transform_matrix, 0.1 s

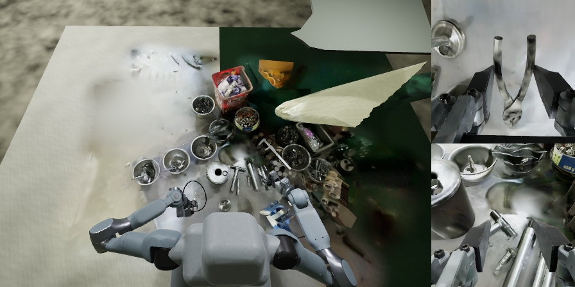R 409 -272 323, 64 46 -61, 59 -81 2, 45. L 217 170 175, -3 -30 -95, -13 95 -29, 39. Camera 60 46 1557, 41 -1 -91, -1 -100 1
right matrix: 0.487 0.589 0.644 0.409 0.371 -0.808 0.458 -0.272 0.790 0.016 -0.612 0.323; gripper: 0.045
left matrix: -0.991 -0.134 -0.030 0.217 -0.119 0.947 -0.299 0.170 0.069 -0.293 -0.954 0.175; gripper: 0.039

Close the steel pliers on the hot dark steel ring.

right matrix: 0.442 0.677 0.588 0.414 0.432 -0.735 0.522 -0.251 0.787 0.023 -0.617 0.349; gripper: 0.029
left matrix: -0.947 -0.315 -0.059 0.245 -0.270 0.883 -0.385 0.152 0.174 -0.348 -0.921 0.228; gripper: 0.000
